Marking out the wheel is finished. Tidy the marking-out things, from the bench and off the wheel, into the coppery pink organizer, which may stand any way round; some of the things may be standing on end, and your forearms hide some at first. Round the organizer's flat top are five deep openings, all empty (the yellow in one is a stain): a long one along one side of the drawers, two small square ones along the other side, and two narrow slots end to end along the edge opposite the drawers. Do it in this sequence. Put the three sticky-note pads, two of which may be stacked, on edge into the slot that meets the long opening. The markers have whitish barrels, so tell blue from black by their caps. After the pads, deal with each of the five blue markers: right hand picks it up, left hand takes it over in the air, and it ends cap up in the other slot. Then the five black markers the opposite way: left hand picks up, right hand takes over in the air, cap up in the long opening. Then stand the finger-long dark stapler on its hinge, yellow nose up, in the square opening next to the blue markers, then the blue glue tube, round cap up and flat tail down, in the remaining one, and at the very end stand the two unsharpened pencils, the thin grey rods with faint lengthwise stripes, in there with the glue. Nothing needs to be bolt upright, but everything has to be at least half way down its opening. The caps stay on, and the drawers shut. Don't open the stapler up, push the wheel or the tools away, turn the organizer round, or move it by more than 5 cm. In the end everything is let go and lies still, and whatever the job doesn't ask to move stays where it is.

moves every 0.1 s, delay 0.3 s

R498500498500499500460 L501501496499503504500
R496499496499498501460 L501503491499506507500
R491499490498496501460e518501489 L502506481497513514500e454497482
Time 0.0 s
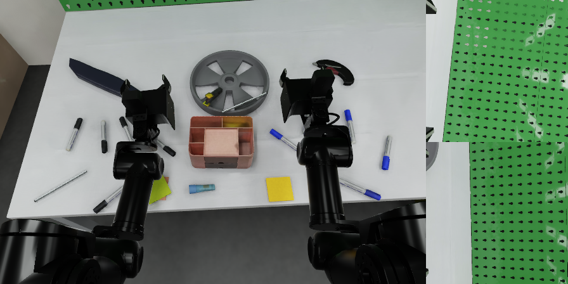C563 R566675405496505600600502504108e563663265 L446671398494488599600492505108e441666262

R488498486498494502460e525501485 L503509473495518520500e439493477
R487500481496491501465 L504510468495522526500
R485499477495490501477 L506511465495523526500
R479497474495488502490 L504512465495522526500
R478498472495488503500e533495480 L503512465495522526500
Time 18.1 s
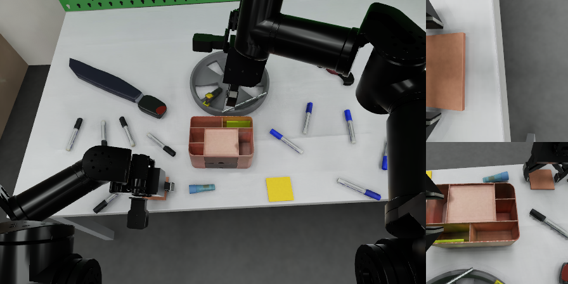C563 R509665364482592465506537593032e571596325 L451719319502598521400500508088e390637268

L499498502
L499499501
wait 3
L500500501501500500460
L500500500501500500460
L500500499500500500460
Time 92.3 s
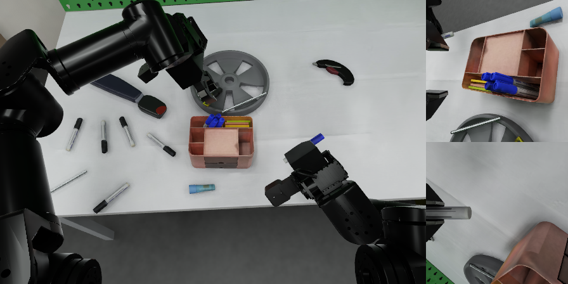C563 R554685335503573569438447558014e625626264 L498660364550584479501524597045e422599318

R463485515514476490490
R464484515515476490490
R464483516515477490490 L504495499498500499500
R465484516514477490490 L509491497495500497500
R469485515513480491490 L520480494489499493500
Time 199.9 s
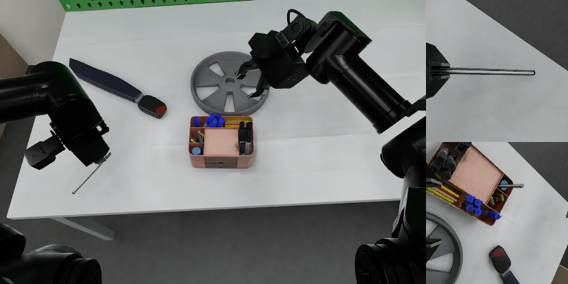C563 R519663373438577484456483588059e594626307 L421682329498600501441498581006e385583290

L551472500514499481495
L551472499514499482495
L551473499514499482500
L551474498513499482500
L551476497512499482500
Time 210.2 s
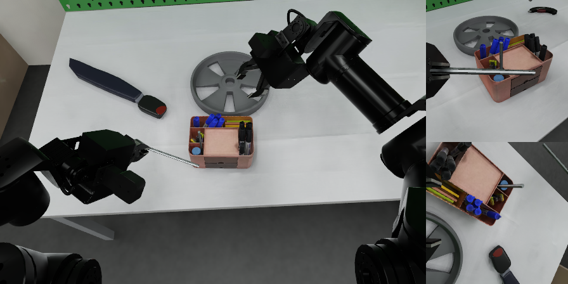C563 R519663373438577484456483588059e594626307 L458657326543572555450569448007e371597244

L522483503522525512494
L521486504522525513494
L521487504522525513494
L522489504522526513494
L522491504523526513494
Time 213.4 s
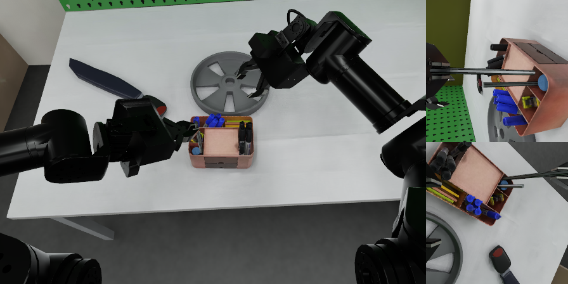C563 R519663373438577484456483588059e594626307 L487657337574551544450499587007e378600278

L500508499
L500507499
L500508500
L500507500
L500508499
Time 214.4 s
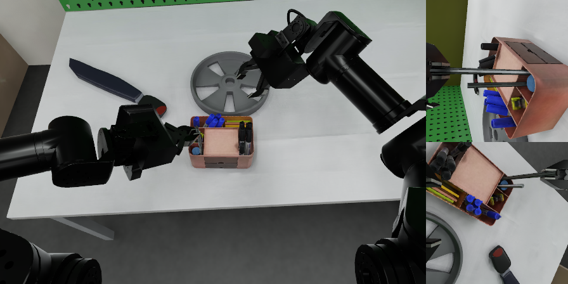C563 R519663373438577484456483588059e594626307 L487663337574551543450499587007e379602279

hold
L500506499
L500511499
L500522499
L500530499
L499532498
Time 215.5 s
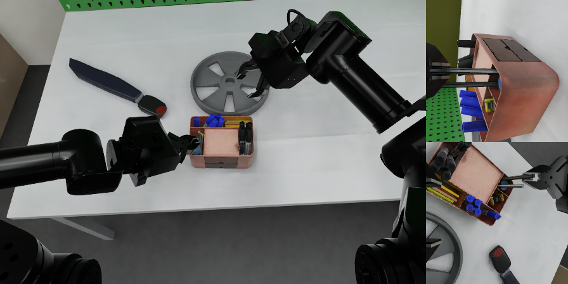C563 R519663373438577484456483588059e594626307 L487677337574551544450498587007e381607281

hold
hold
L500500500499500501518
L500500500499500501518
L501499501500500500515
L501499500500500500505
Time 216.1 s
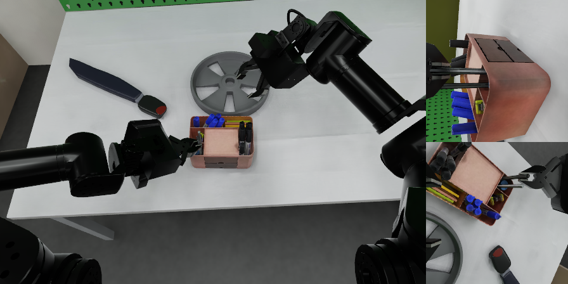C563 R519663373438577484456483588059e594626307 L487680337574552543450499587008e382608282

L498491498
L495483497
L485474499
L477470501
L476480504
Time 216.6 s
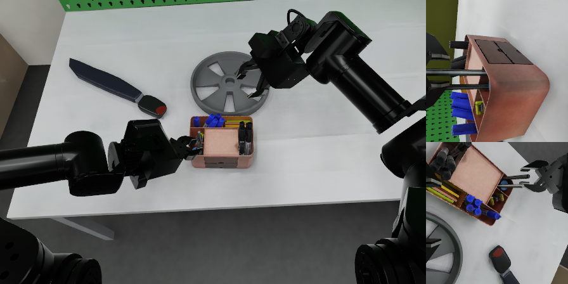C563 R519663373438577484456483588059e594626307 L486677336574553543450500587024e380606280

L480492506
L488500503
L494501502
L499500500
hold
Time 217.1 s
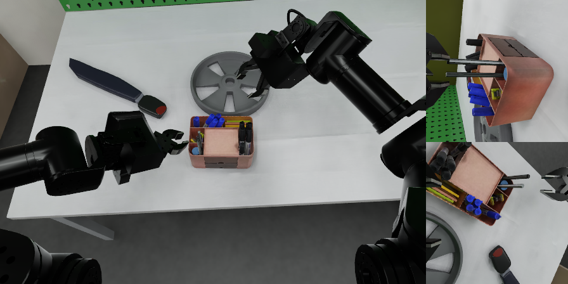C563 R519663373438577484456483588059e594626307 L478669336574552543450499587024e376602273

hold
hold
hold
hold
hold
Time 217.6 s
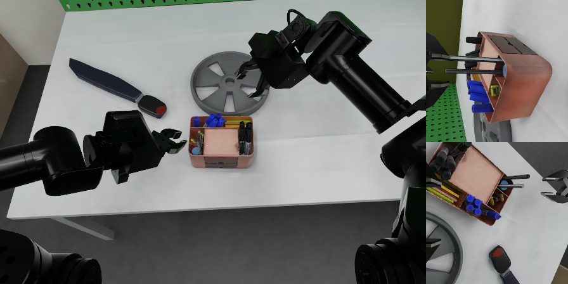C563 R519663373438577484456483588059e594626307 L477669337574552543450499587024e376602272

hold
hold
hold
hold
hold
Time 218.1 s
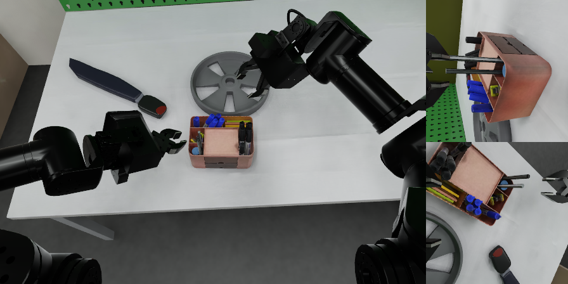C563 R519663373438577484456483588059e594626307 L477669337574552543450499587024e376602272

done
